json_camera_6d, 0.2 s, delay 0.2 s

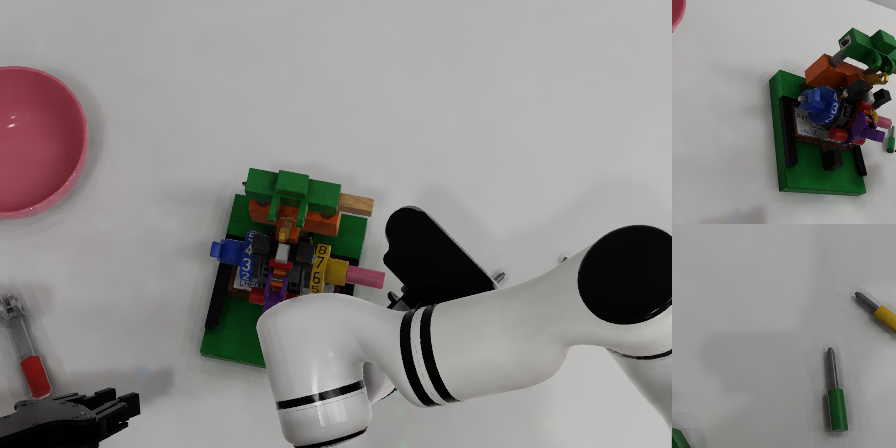R 86 97 1002, 30 0 95, 68 70 -21, 23. L -177 144 894, 63 -14 77, 78 4 -63, 24. Camera 1035, 0 -30 -95
{"right": {"position": [0.086, 0.097, 1.002], "rotation": [0.672, -0.709, -0.214, 0.677, 0.705, -0.214], "gripper": 0.023}, "left": {"position": [-0.177, 0.144, 0.894], "rotation": [-0.057, -0.989, -0.138, 0.776, 0.043, -0.629], "gripper": 0.024}}

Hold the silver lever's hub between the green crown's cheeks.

{"right": {"position": [0.086, 0.097, 1.002], "rotation": [0.671, -0.710, -0.214, 0.677, 0.704, -0.214], "gripper": 0.024}, "left": {"position": [-0.198, 0.139, 0.911], "rotation": [-0.107, -0.992, 0.061, 0.877, -0.123, -0.464], "gripper": 0.024}}
